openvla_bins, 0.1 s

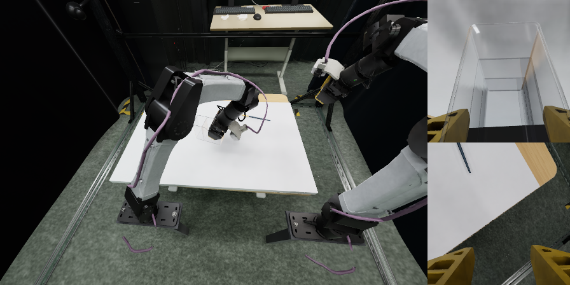R 388 -179 543, -17 14 98, 57 -80 21, 45. L 3 -57 652, -43 36 83, -34 78 -52, 59. Camera 563, -4 -58 -81

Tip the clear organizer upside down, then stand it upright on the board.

128 128 128 128 128 128 123 128 128 128 128 128 128 131
